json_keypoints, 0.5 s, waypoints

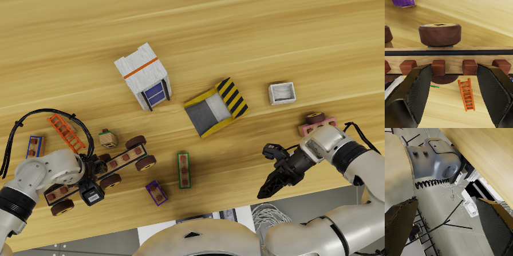R 103 -176 138, -44 69 -57, 30 -49 -82, 62. L 210 205 143, -2 -2 -100, -31 95 -1, 45. Camera 126 -11 894, 19 -4 -98, -18 -98 0
{"right": {"points": [155.0, -259.4, 207.0, 90.4, -155.9, 172.1, 115.2, -196.1, 104.5]}, "left": {"points": [212.5, 207.3, 262.6, 200.0, 235.7, 142.2, 220.0, 173.5, 143.1]}}

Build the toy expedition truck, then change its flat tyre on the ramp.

{"right": {"points": [155.0, -259.5, 207.1, 90.2, -155.6, 172.8, 115.5, -196.6, 103.9]}, "left": {"points": [205.5, 223.1, 229.7, 201.8, 233.8, 109.8, 206.6, 214.4, 109.6]}}
